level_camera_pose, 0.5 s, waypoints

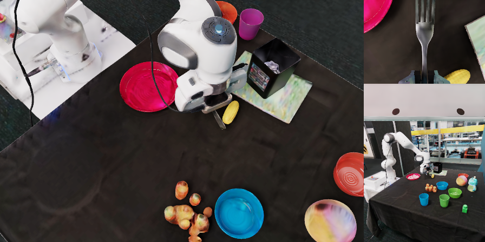R 79 719 432, 2 100 -1, 90 -1 43, 11. Camera 775, 0 89 46, 100 0 0
R520680358502600499590499543011

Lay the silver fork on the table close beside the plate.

R519677358500600500590500543006
